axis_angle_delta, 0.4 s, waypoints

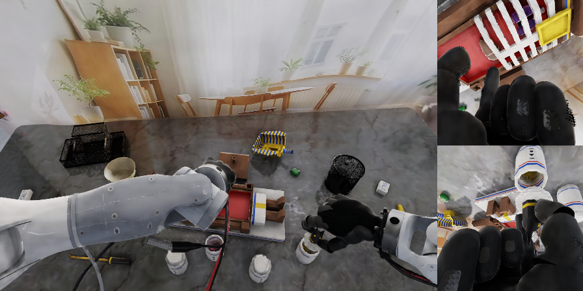R 329 -231 122, -20 46 -86, -92 -39 0, 16, tips -8 -136 214, 2 -153 194, -6 -114 116, 1 -118 100, 4 -112 83. L 448 -19 95, -23 -18 -96, 97 0 -24, 32, tips -17 147 196, -8 180 189, -14 134 98, -5 130 90, 3 129 80. Camera 93 -19 711, 66 1 -75, -1 -100 -2

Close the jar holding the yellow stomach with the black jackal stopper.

right position: 0.0 -0.3 -1.1; rotation: 0.86 0.50 0.01 1.3; gripper: 0.0; thumb: 0.0 0.0 0.0; index: 0.0 0.0 0.0; middle: 0.0 0.0 0.0; little: 0.0 0.0 0.0
left position: 0.0 0.0 0.0; rotation: -0.59 -0.40 0.70 0.1; gripper: 3.1; thumb: 0.0 0.0 0.0; middle: 0.0 0.0 0.0
